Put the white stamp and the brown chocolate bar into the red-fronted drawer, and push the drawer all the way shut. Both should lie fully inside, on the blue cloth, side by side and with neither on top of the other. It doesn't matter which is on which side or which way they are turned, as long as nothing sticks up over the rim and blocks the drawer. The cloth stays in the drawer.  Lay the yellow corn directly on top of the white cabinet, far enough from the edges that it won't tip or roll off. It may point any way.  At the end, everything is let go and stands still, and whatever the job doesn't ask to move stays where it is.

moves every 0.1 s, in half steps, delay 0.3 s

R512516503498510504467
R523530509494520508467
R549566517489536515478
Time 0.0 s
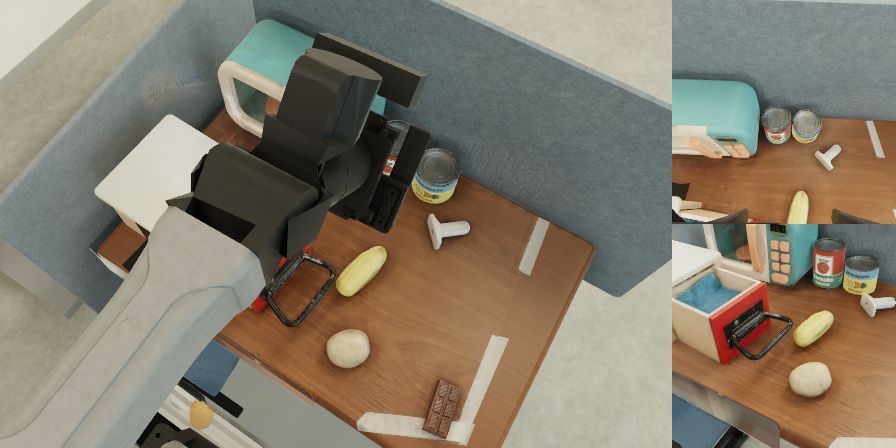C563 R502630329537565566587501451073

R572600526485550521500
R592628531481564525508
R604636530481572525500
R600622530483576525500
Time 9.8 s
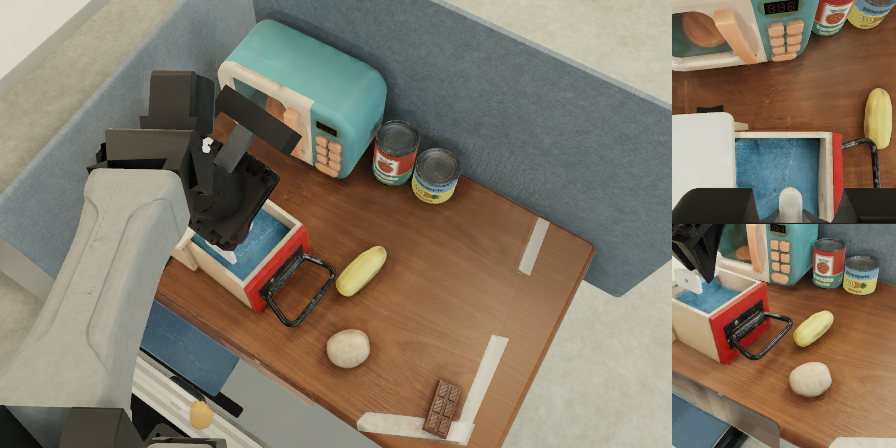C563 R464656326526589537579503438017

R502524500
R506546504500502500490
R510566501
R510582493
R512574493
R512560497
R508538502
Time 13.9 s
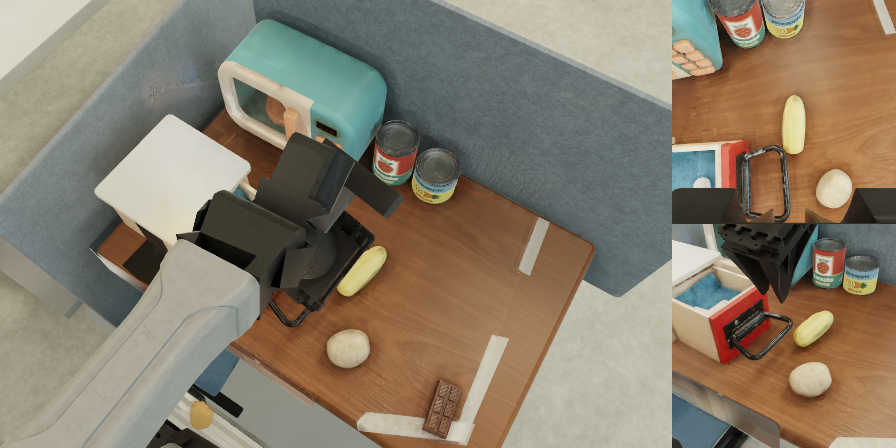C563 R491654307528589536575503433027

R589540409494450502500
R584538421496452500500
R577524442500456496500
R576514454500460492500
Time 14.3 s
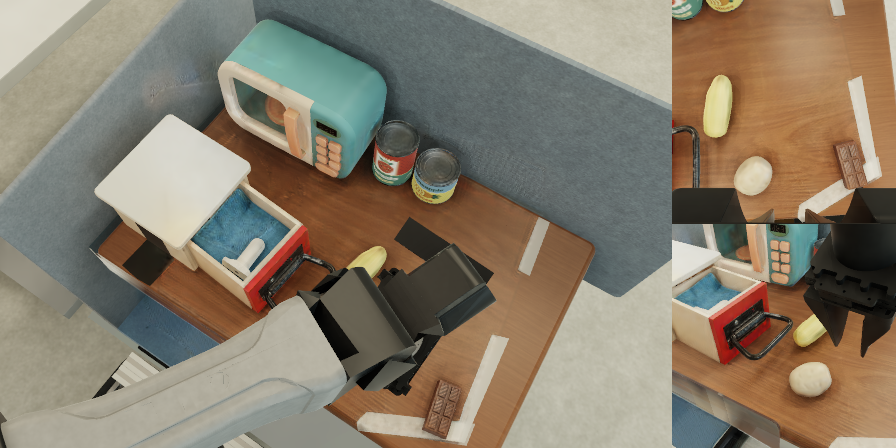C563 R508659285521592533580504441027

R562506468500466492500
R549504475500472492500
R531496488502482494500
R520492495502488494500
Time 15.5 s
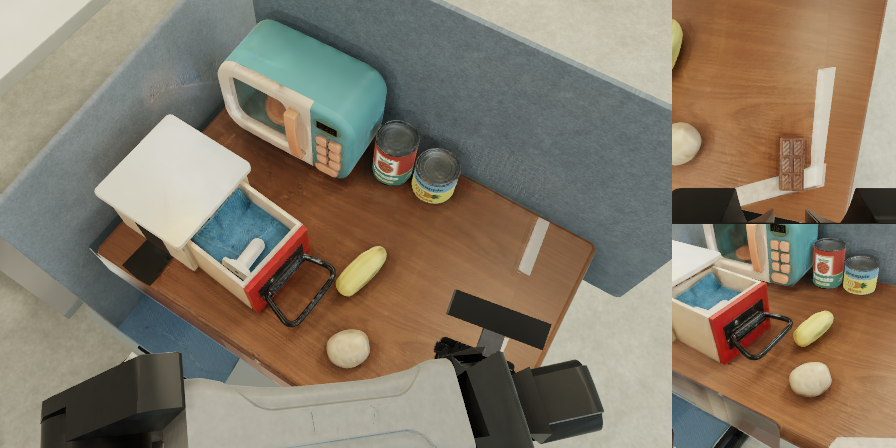C563 R524667271511593536593503463027

hold
hold
hold
R507512512500502500527
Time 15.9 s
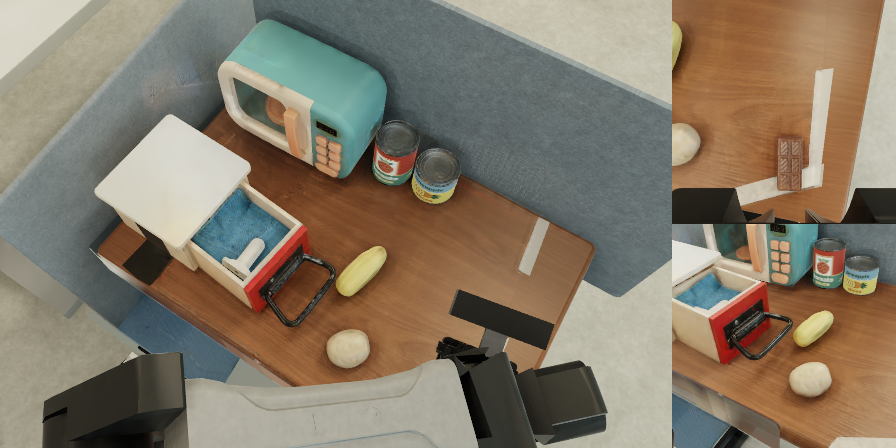C563 R524666271511593536593503463027

R513524523500504500526
R518546533500506500516
R522562537500508498500
R517566525500508496500
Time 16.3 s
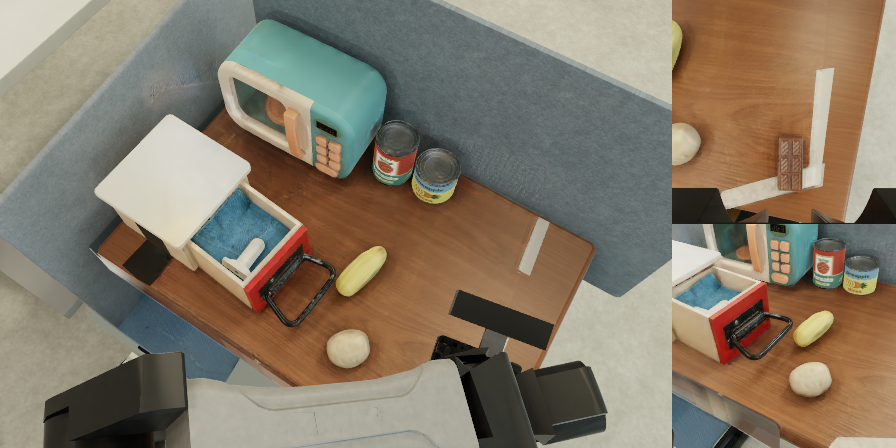C563 R524667271511593536593504463046

R511566511498508496500
R508554504498508496500
R510544501498506494500
R508530502498504494500
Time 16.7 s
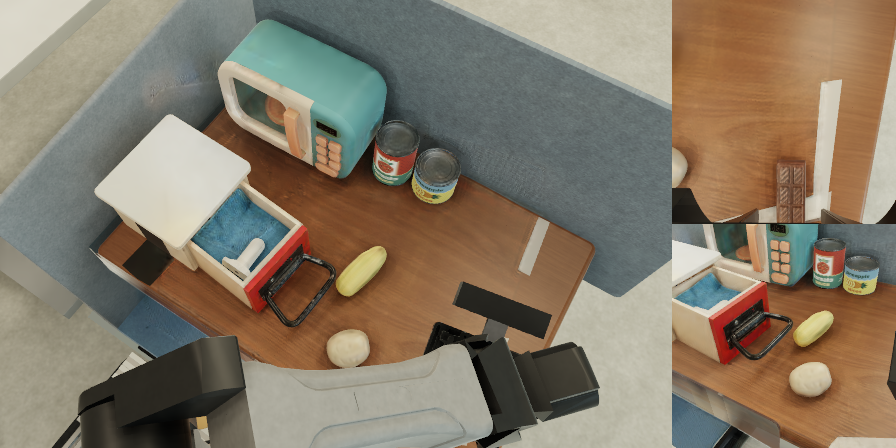C563 R526675276509593537593506462054

R504520500498504494500
R502514498
R498512498
R496510498
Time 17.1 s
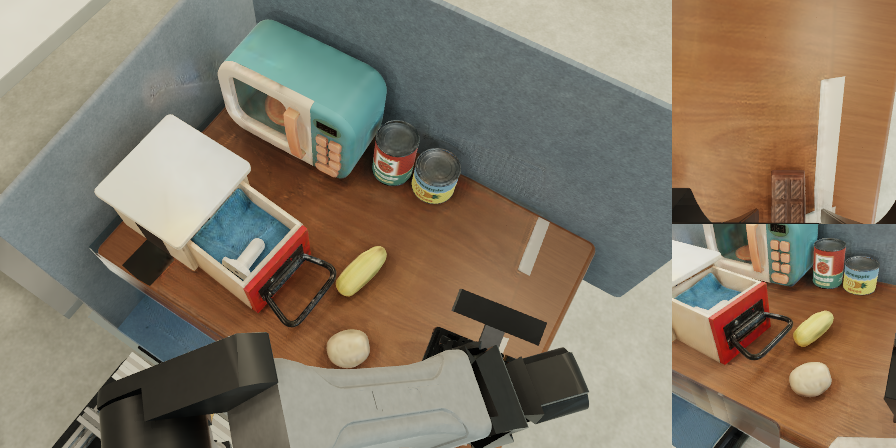C563 R527680277511592537592505461054

R494510496
R494508496
R498504496
hold
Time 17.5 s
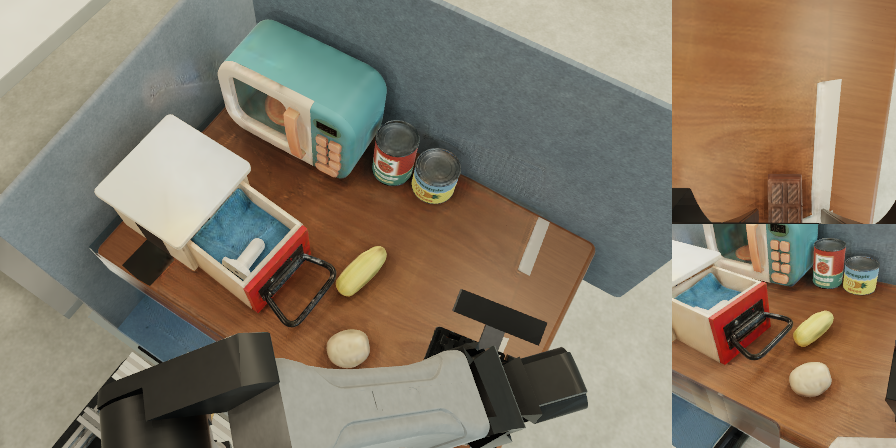C563 R528681277512592537592504461054

R504498500
hold
hold
hold
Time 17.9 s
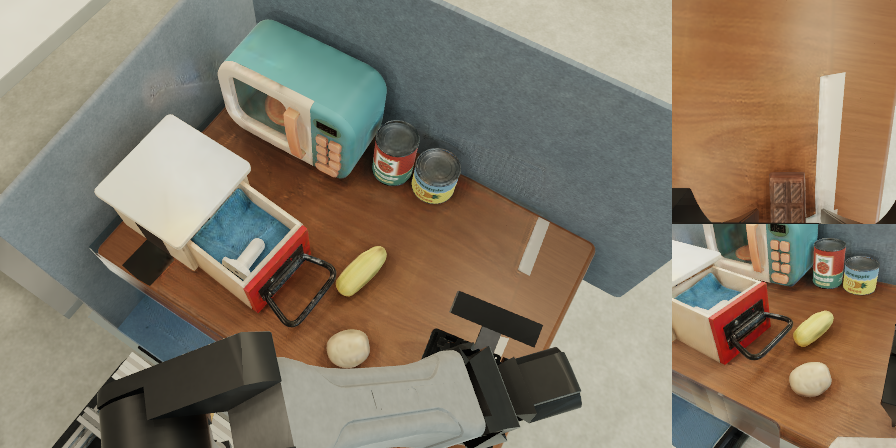C563 R527682276513593536591503459054

R500498500500498500460
R500498500500498500460
R498498500500498500460
R500496500500500500474
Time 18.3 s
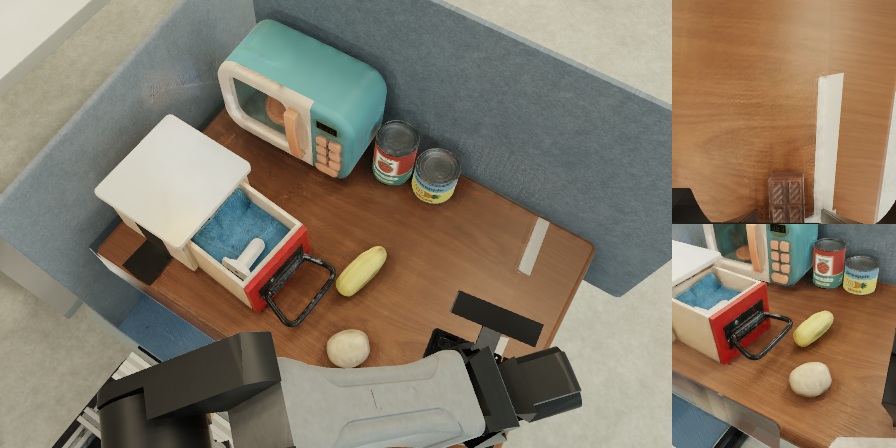C563 R527682277513593535591503459047

R498496500500500500474
R498496500500500500474
R498478500
R500462500
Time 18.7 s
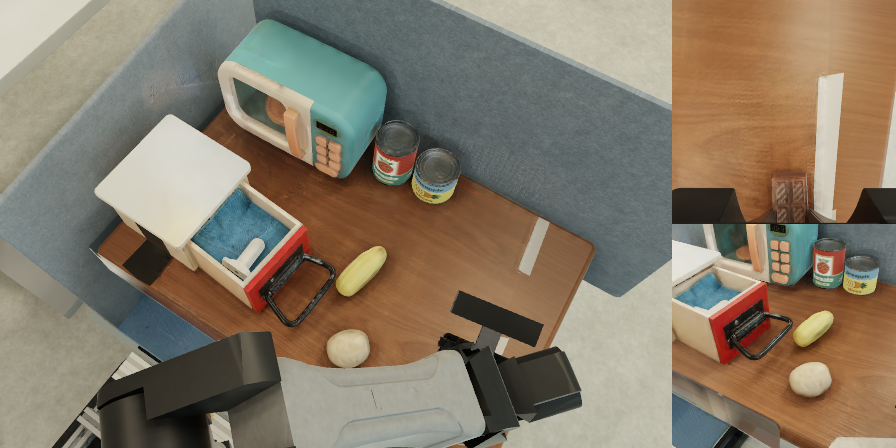C563 R527682277513593535591503459027

R496418506
R497380512
R468360534502504502490
R433362552504508508490
R384408573505514520490
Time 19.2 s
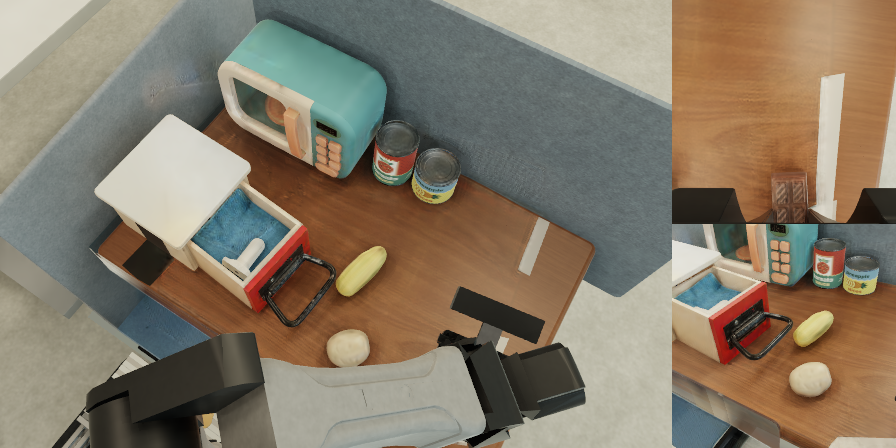C563 R527677277512593535592503460027

R357448584505520526490
R347482589506528530490
R351502589506534532490
R359508590506538530490
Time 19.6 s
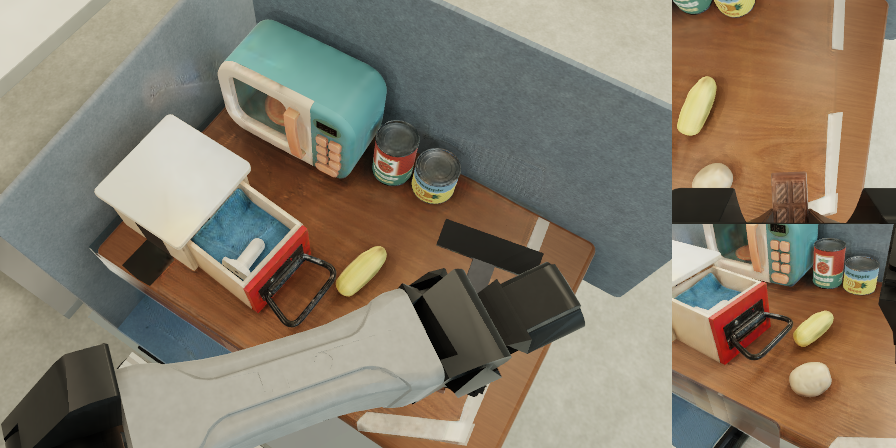C563 R520656288515591539592502461027

R367508594506540528490
R377502599507540522490
R386500605511542517490
R401500598511540513490
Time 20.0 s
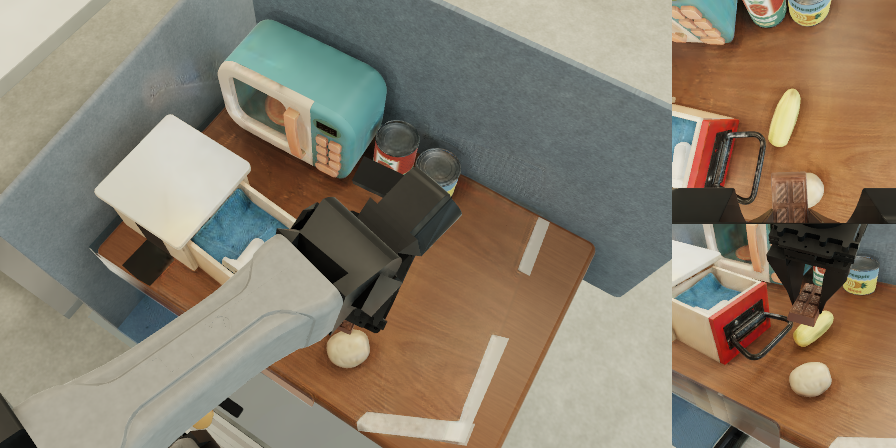C563 R494654304506591540589514456027

R413504593511538513490
R432512580507532510490
R446518573502526506490
R463514560502522504490
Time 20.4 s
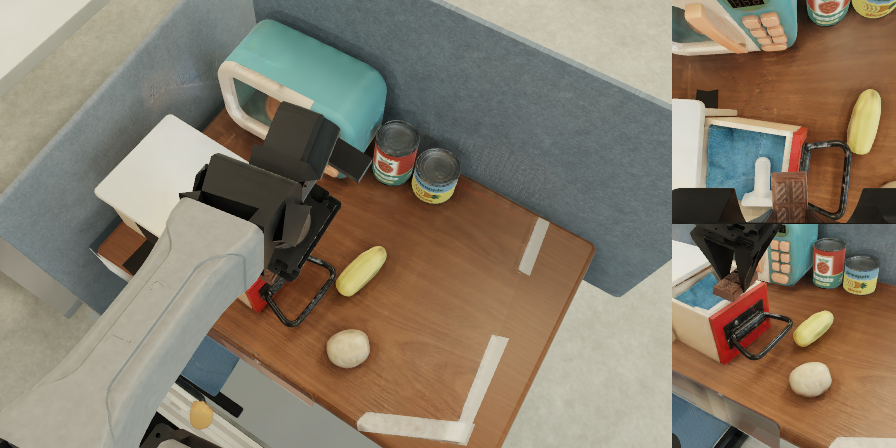C563 R473654319502590543583522449027

R475506553506518502490
R492496542508514500490
R502492534508510498490
R508492528506508498490
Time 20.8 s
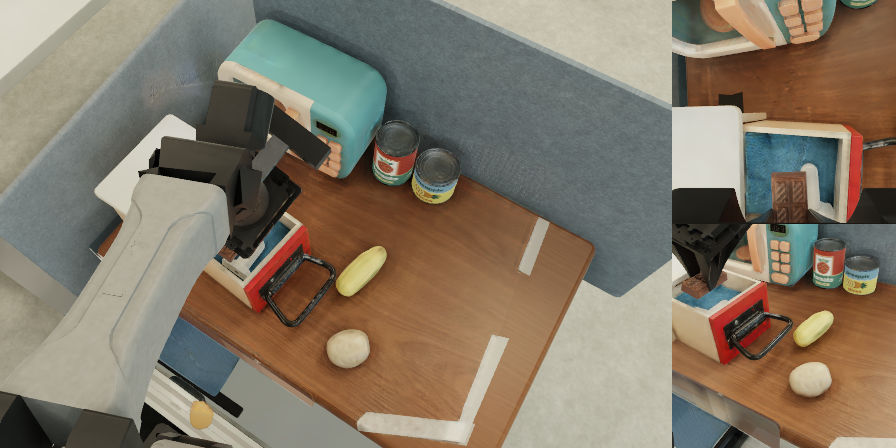C563 R462657327502591541578524442027

R507494524504506500490
R505496520
R505496520
R505496516
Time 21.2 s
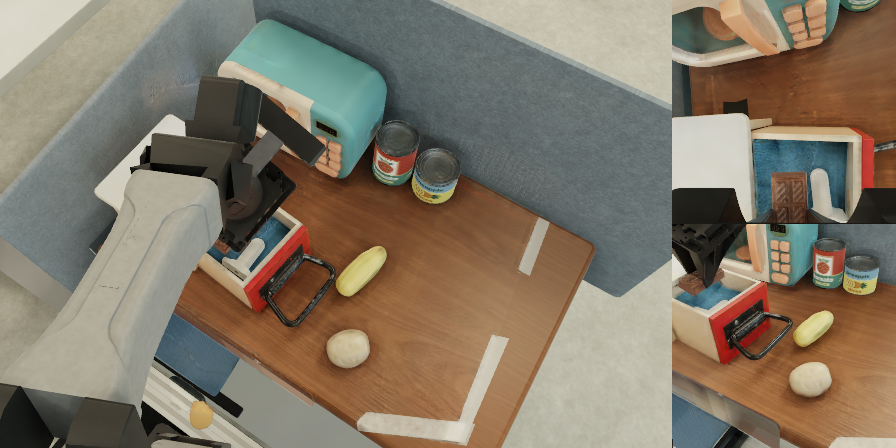C563 R461657329505590543576524440027

R503496510
R502498504
hold
hold
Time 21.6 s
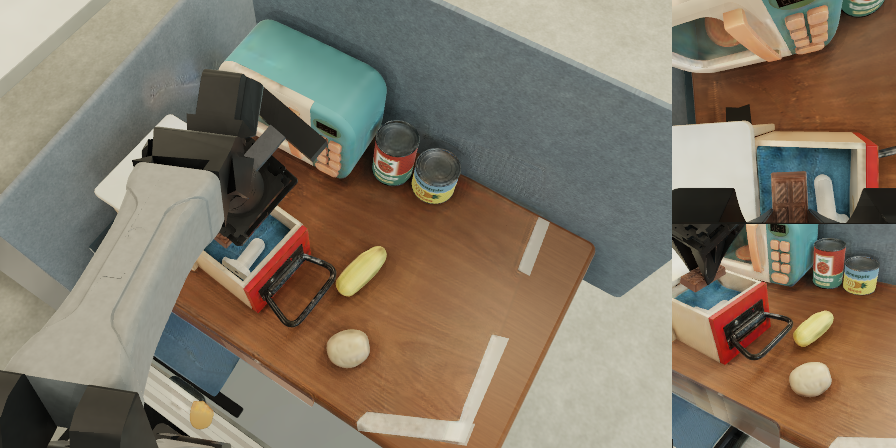C563 R462657332505590543575525439027

hold
R500518506
R501534512
R499550514
R496560508
R494560500
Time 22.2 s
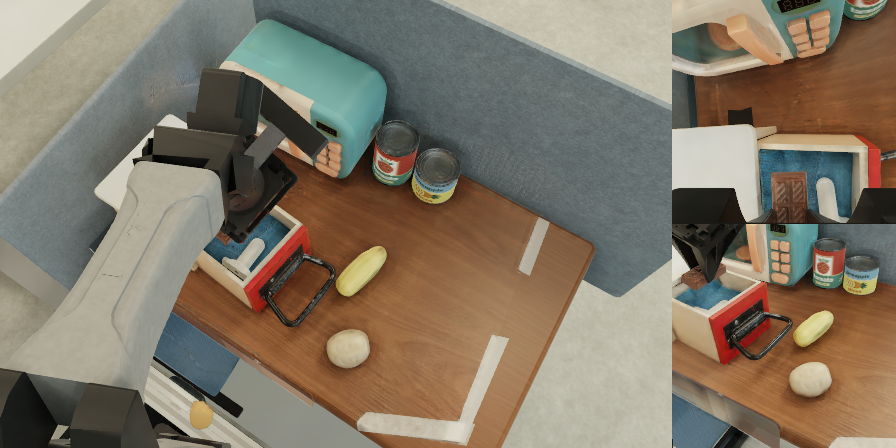C563 R462657333505589544575526439027

R492552500
R492534500
R496520498
R498514494
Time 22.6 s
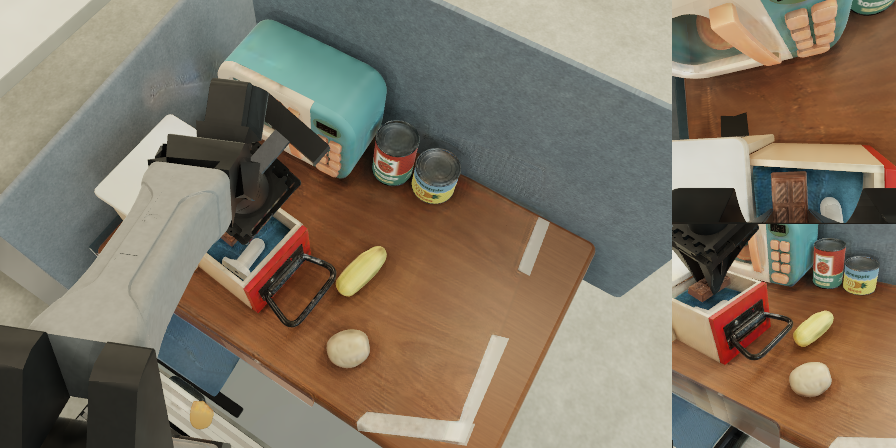C563 R462664335505590544575526439027

R497514490
R497516488
R497516486
R497514486
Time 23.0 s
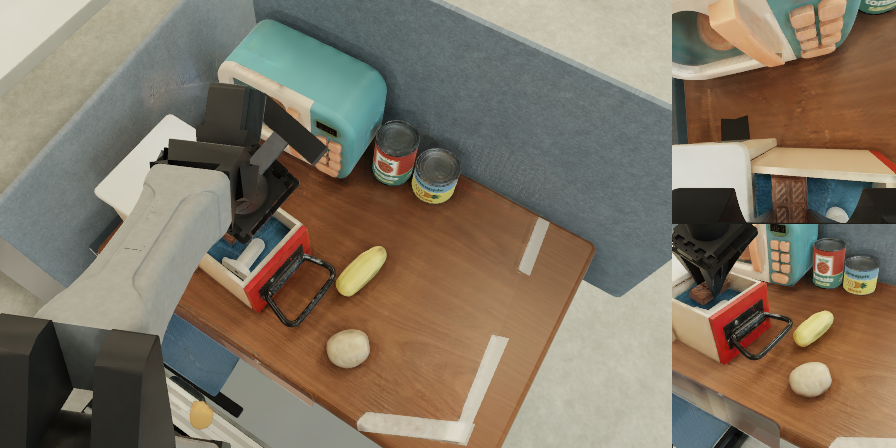C563 R462666336506589545575526439027

R497510488
R498506492
R498502494
R498500496
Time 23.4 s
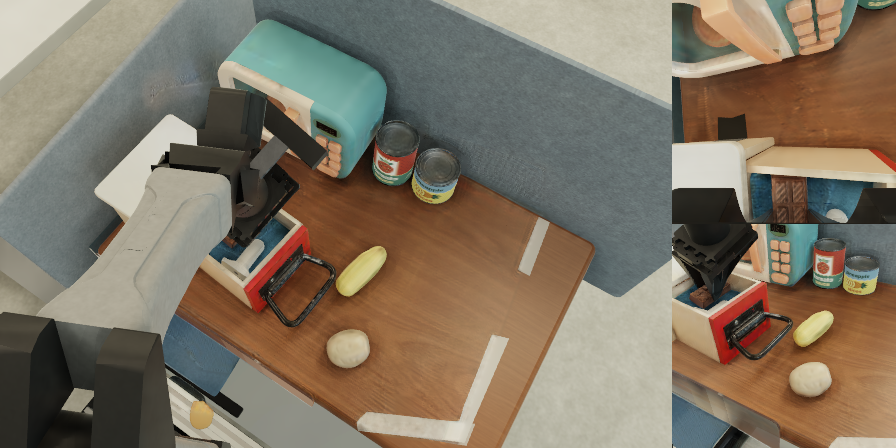C563 R461667336506589545575526439027

hold
hold
hold
hold
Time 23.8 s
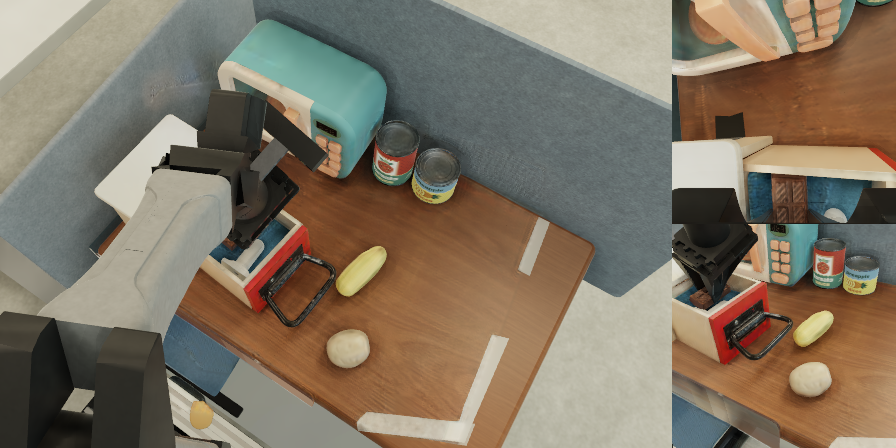C563 R461668335506589544575526439027

hold
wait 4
R500498500502498500514
R500498500502498500513
R500498500502498500512
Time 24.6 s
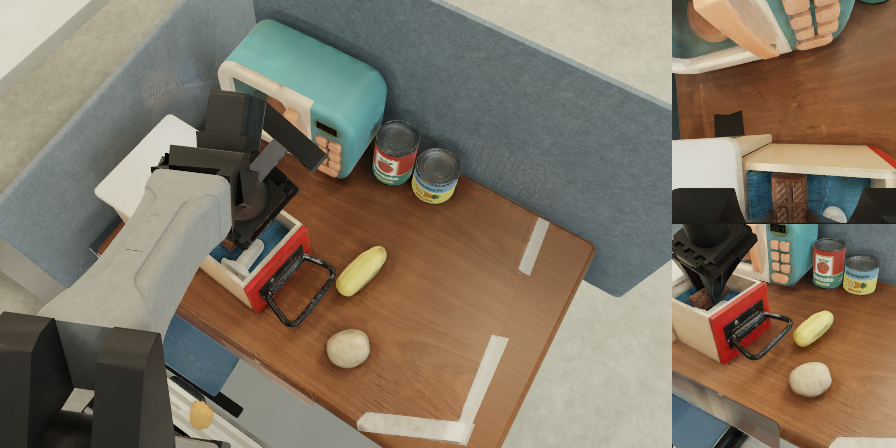C563 R461668335506590544575525438027

R496498504
R496480504
R498462504
R506432496
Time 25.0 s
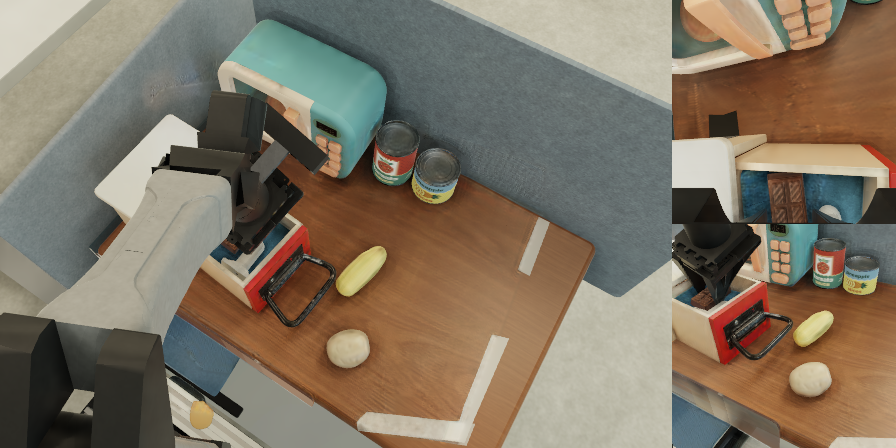C563 R462668334507590543575524438039

R511400489
R522408471508498502500
R531434450508498504500
R531472440
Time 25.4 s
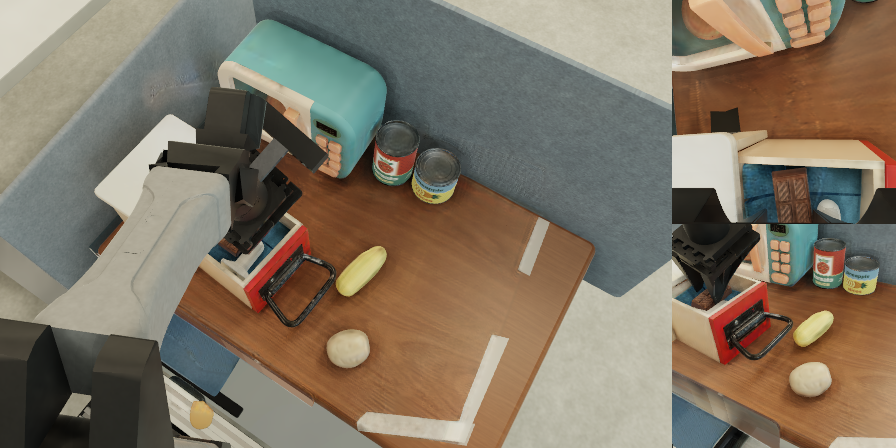C563 R462665333506591542575524438039

R523496443498496504500
R508506463494494504500
R503504480498494502500
R502498494
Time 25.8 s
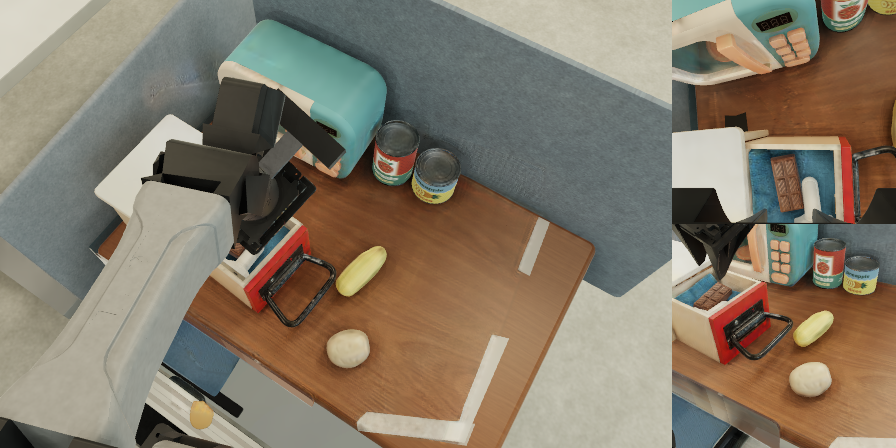C563 R466654328506588547573528438039

R502496498
R504494500
R504494500
R504494500
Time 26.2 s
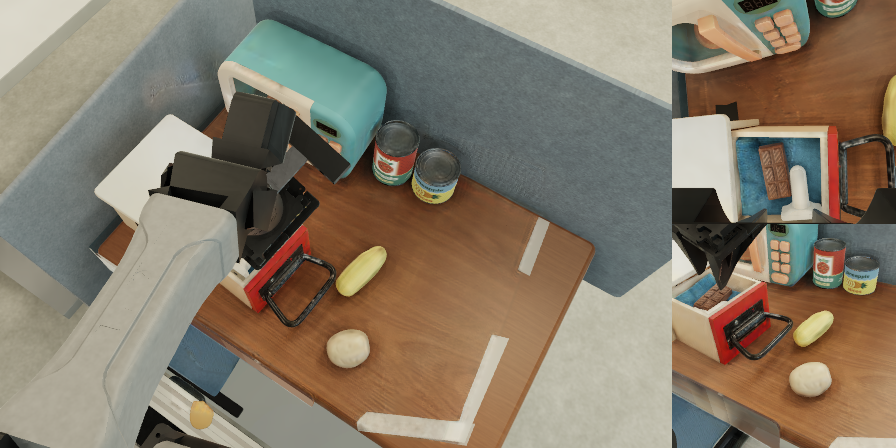C563 R466655325504589545574528438039

R504496500
hold
hold
hold
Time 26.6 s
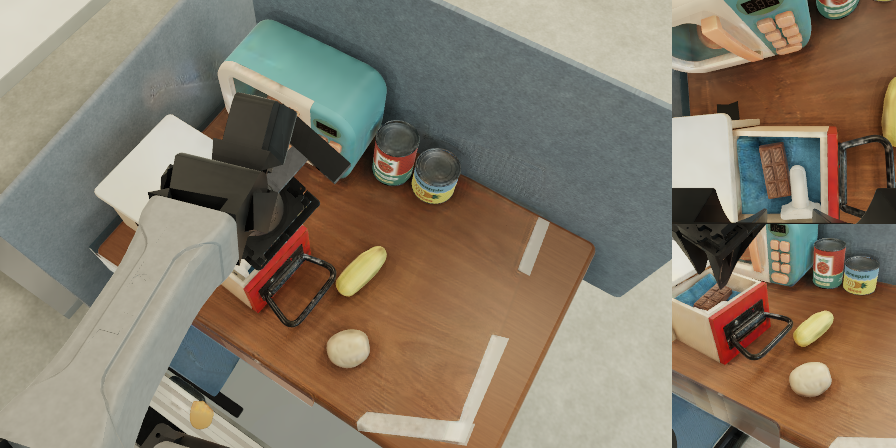C563 R467654324503589546574529440039

hold
R516502491507500510467
R533502482513500517467
R562504462521500525480
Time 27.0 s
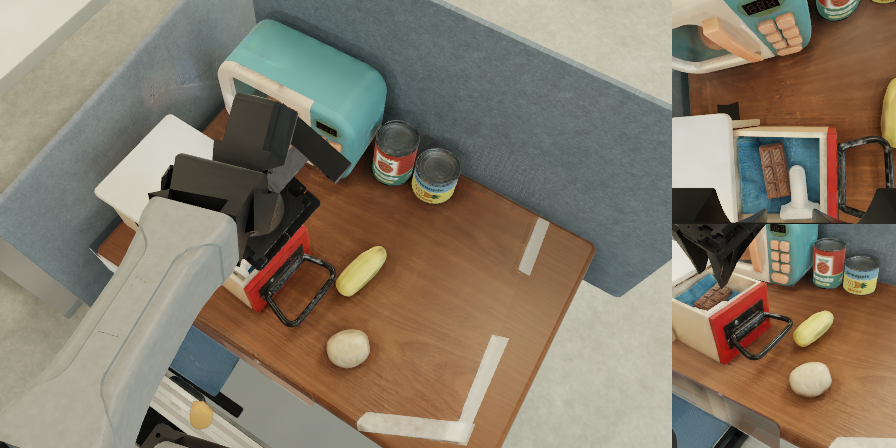C563 R467654324503589546575529440039

R576504456528496530500
R554528471528490526506
R525552489525484521505
R481554519519480513505
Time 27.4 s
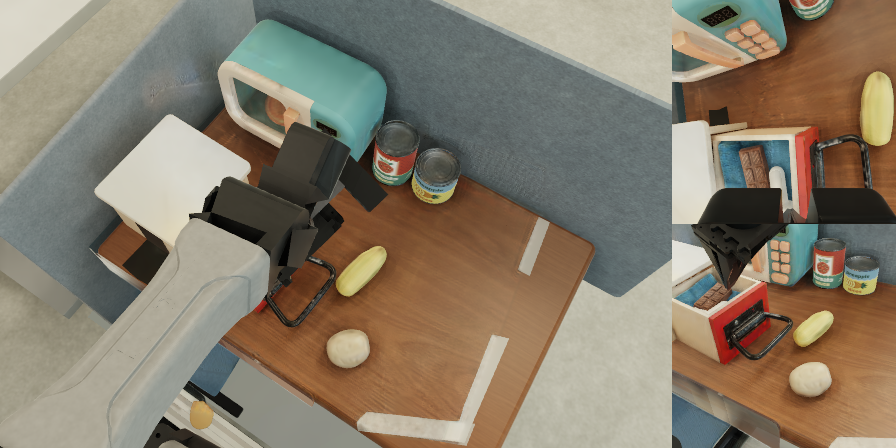C563 R475655319498586550567538437000

R466538536512484507505
R471510546512490499505
R477498549510496497505
R471498550506502500505
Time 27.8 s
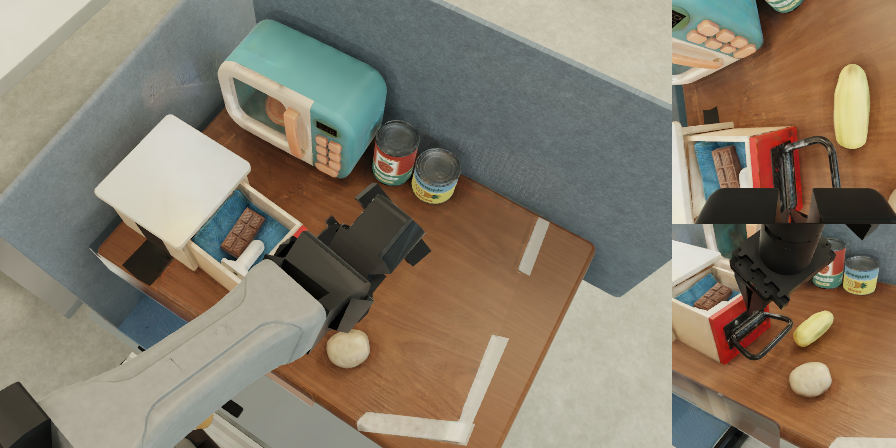C563 R479663314487581557563551441001

R461502552504504500505
R449502561502506500505
R447502563502508500505
R447502563500512500505
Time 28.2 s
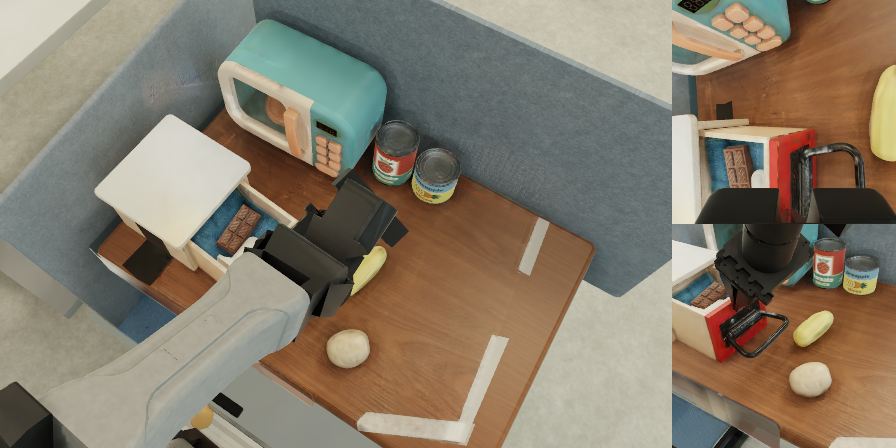C563 R473663320484579559567553447001

R446502565500512502505
R444504567500512504505
R446504567500512504505
R457498562500514502505
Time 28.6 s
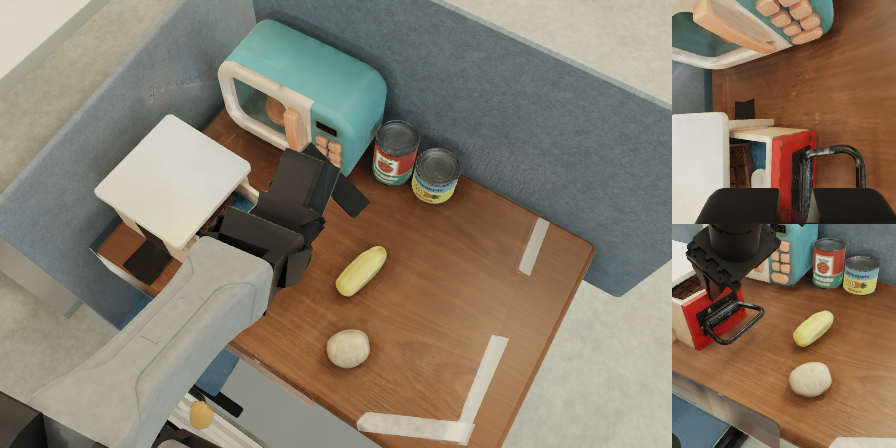C563 R464663327485579559569552449001

R469492558502512502505
R487488547504512500505
R498490538506510500505
R502490534506510500505
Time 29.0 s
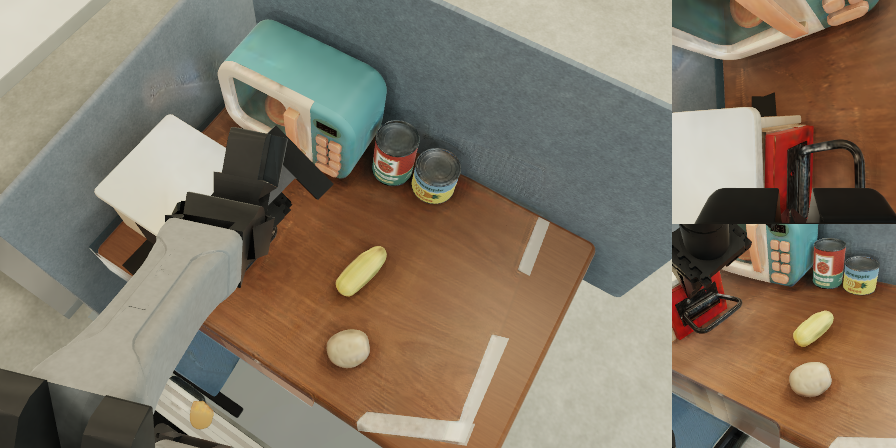C563 R454665333484580558568551448001

R500488534508508500505
R500488534508506500505
R500488532508504500505
R500488532508504500505
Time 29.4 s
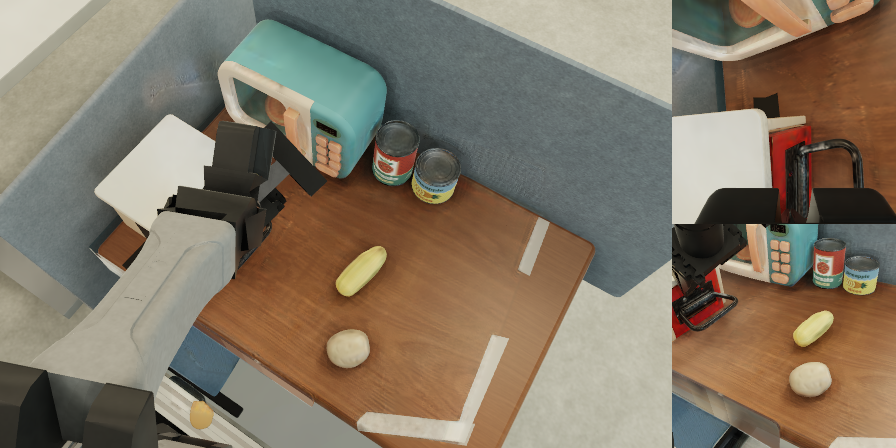C563 R453665335485581557567551445001

R500488530508502500505
R498486530510502501505
R498486528510500501505
R498486528510500501505
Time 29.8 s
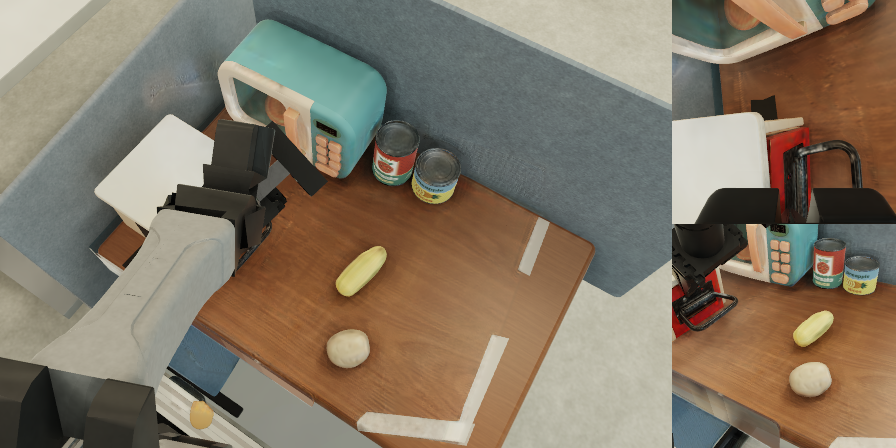C563 R454666335487582556566550444001

R511482517510500501540
R524478507510500501540
R553468487508500498540
R575456476510498493528
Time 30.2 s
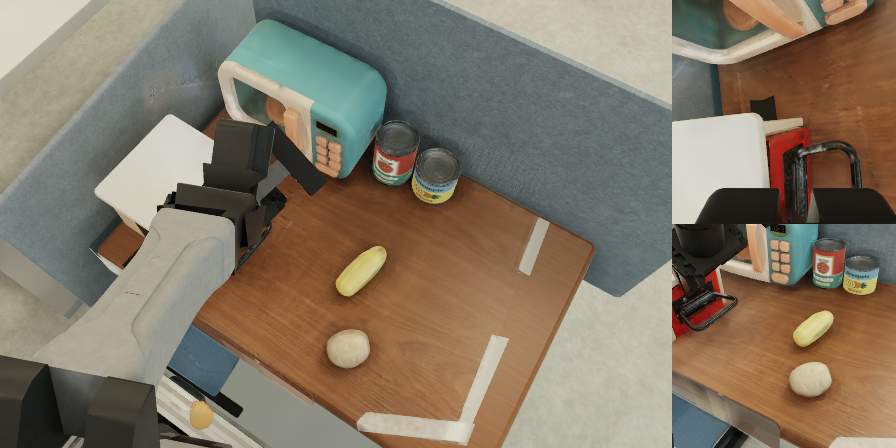C563 R454666335488582556566549443006

R602458458501498484514
R623476435484500473505
R616502421466500466500
R607522416454500463500
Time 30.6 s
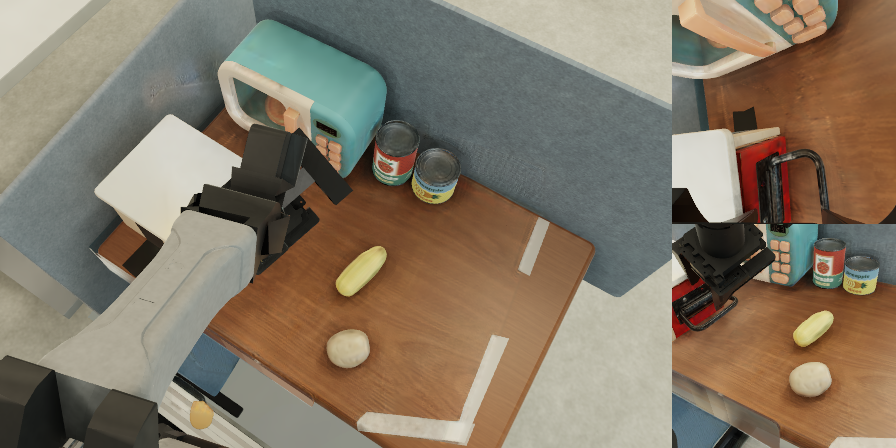C563 R464664332492582556564547440058

R594530421448502461500
R584532425446504463500
R568524432452504467500
R557516443458506470500
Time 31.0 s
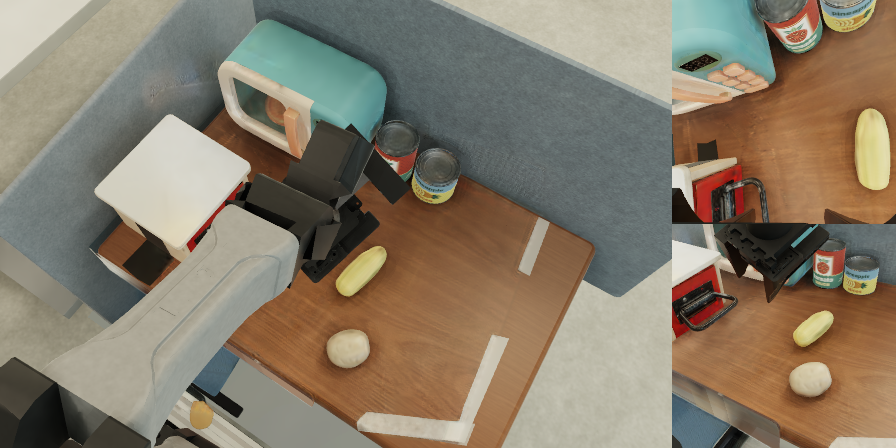C563 R483661327508586550568532434060

R537510454469504480500
R522506463477502487500
R510504469484500493500
R504504472486498497500
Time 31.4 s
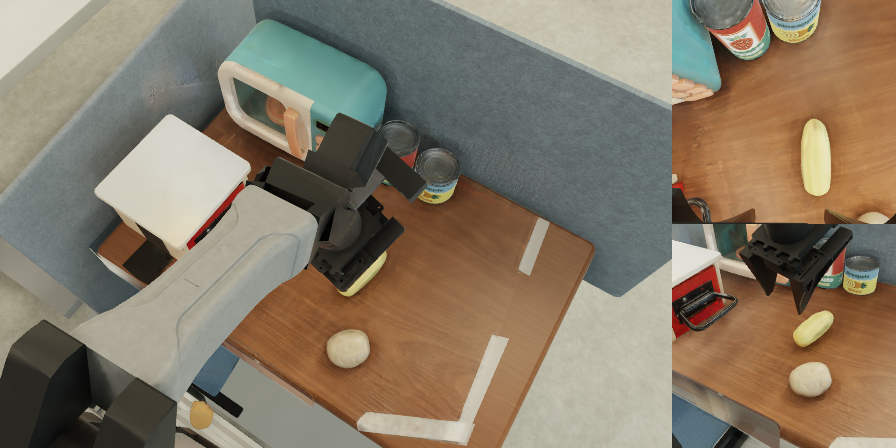C563 R492665321523591534569510429060

R503504476488498499500
R501504476488498501500
R499502480490498501500
R499502486492498500500
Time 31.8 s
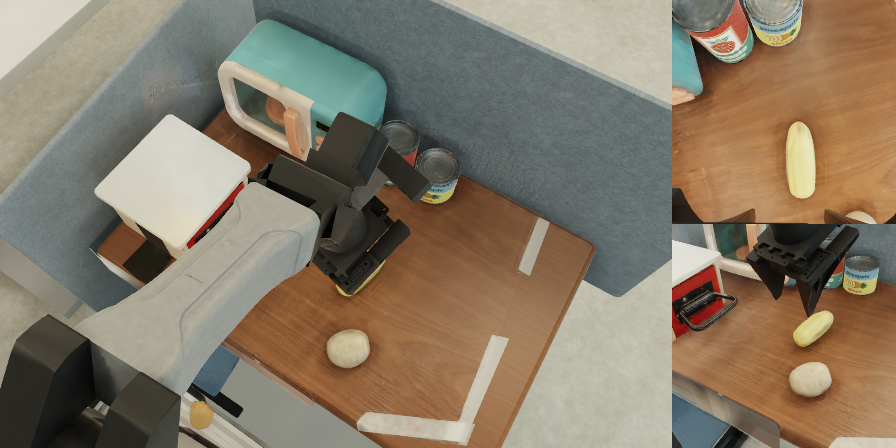C563 R494665320527591530569504427060

R502500494
hold
hold
hold
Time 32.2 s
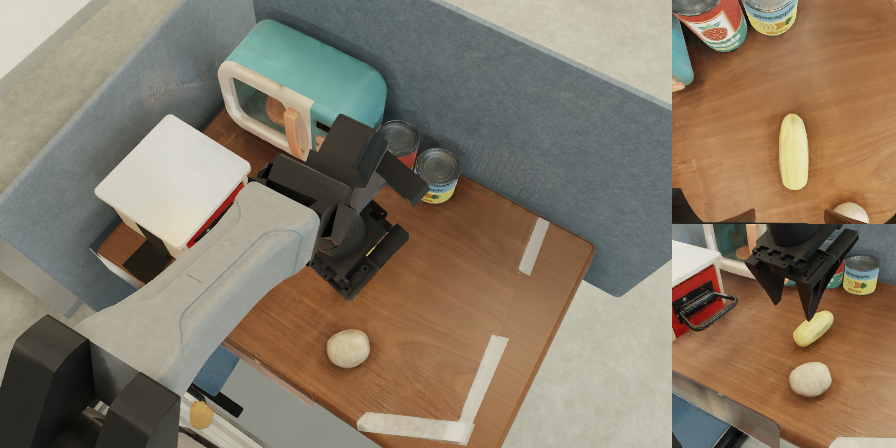C563 R494665317526593526570500428060

hold
R515510511
R529520522
R544540536
R553554545
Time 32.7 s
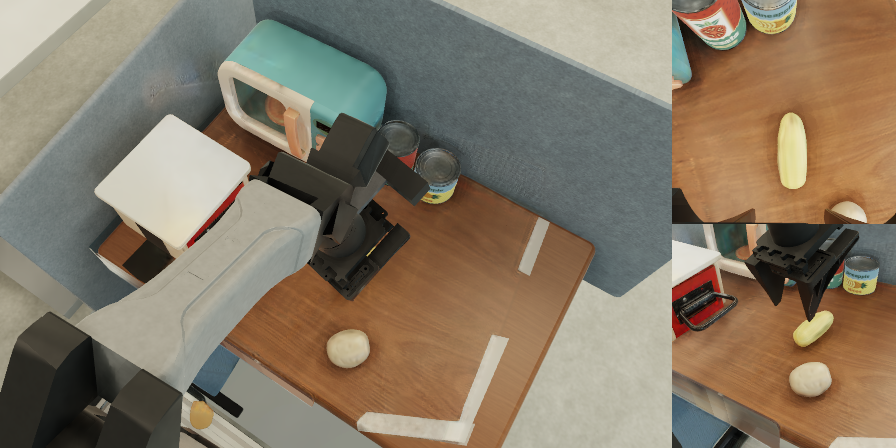C563 R494665317526593525570500428060

R540556542508500498500
R526552535512498497500
R514540529512498495500
R505540520510498497500
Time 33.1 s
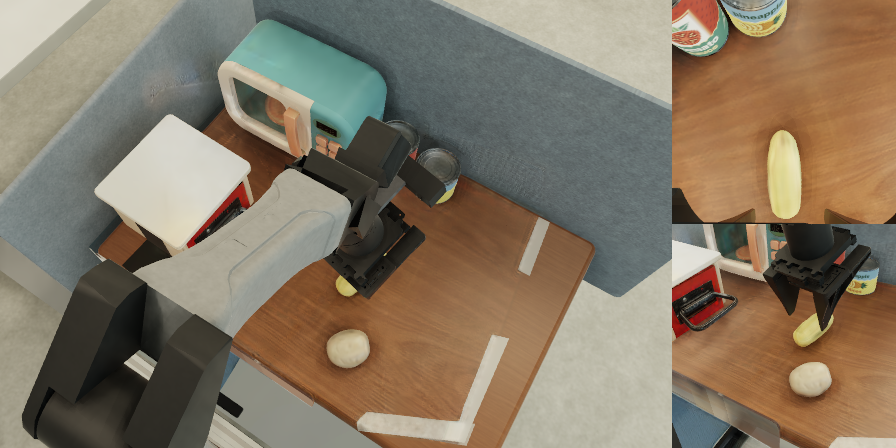C563 R500673319525594521569498427060

R501534510506498500500
R496524506
R496514504
R494512504
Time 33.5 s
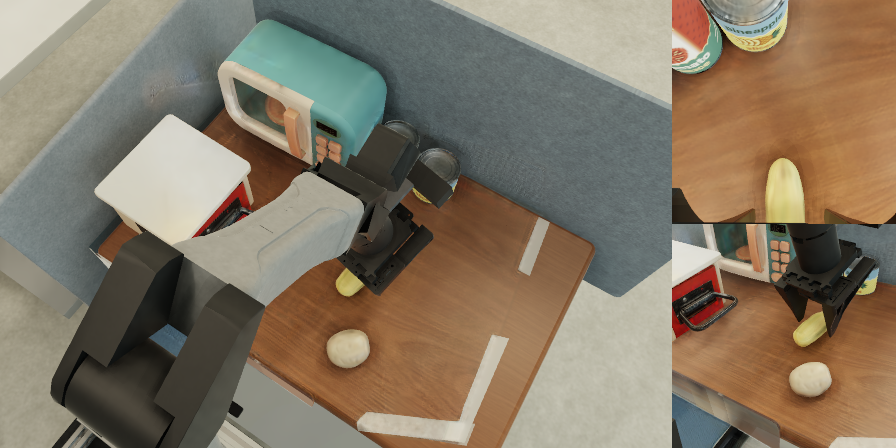C563 R503678322527593524569498427060

R494512500
R492512498
R492510498
R494506500
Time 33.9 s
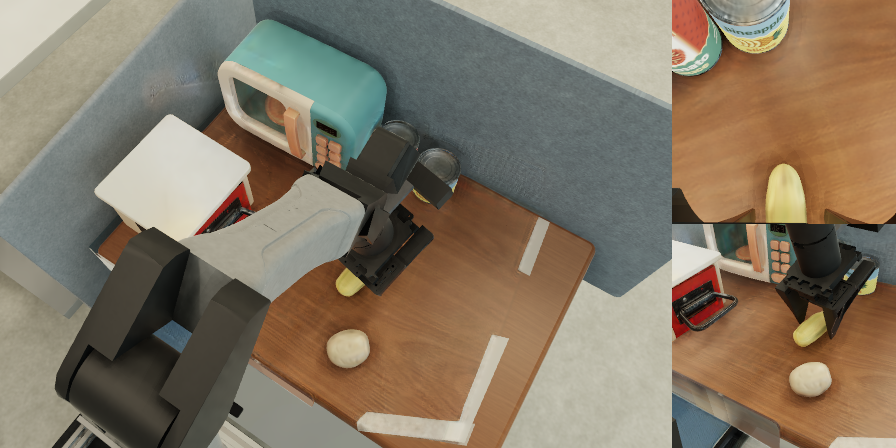C563 R504679323528593525569499427060

R498500504
R498500502
hold
hold
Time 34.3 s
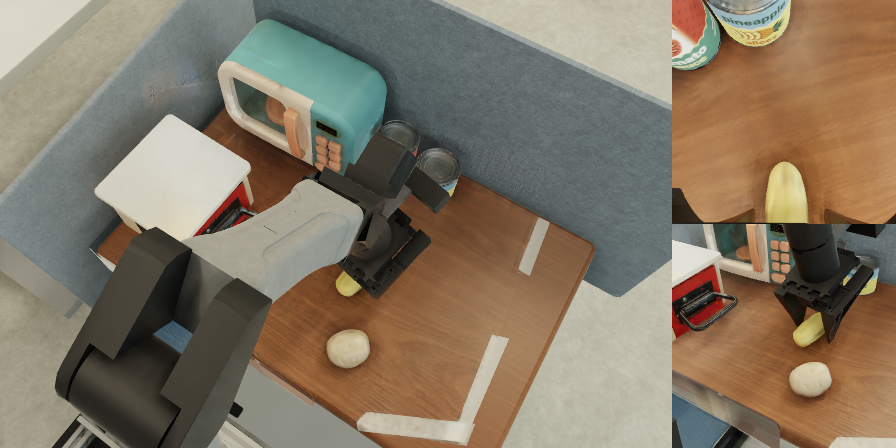C563 R503681323527593525569499428060

hold
R500498500500500500460
R500498500500500500460
R500498500500500500460
